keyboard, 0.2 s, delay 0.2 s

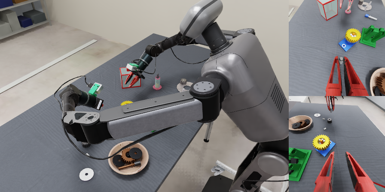R -86 751 1051, -60 58 -55, -72 -9 69, 29. L -218 741 856, 34 73 59, 87 -1 -50, 9. Camera 906, 0 63 78, 100 0 0

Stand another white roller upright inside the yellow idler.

L> d55 f16 w34 i8 e3 l5 x9
